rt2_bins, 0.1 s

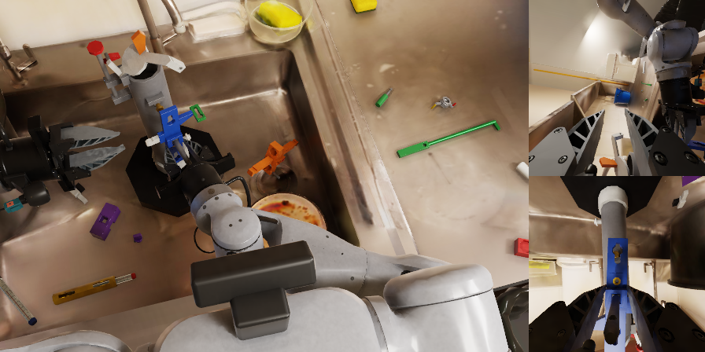R 436 74 245, 91 32 -26, -31 95 6, 30. L 357 147 433, 6 -100 1, -18 -2 -98, 29. Camera -71 19 1115, 43 -9 -90, -21 -98 0

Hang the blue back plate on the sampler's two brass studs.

0 130 128 128 126 127 127 255 128 128 128 128 128 128 165
